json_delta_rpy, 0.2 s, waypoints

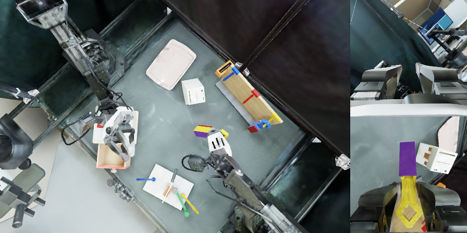R 103 -91 156, 36 49 -79, 27 76 59, 22. L -140 57 319, -35 -88 31, -73 5 -68, 24. Camera -29 -15 885, 11 10 -99, 69 -72 0

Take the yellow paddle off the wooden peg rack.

{"right": {"position": {"x": -23.1, "y": 15.5, "z": -0.5}, "rotation": {"roll": 8.8, "pitch": 8.2, "yaw": -0.2}, "grip": 0.00}, "left": {"position": {"x": 0.0, "y": 0.0, "z": 0.2}, "rotation": {"roll": -0.1, "pitch": 0.0, "yaw": 0.0}, "grip": 0.40}}
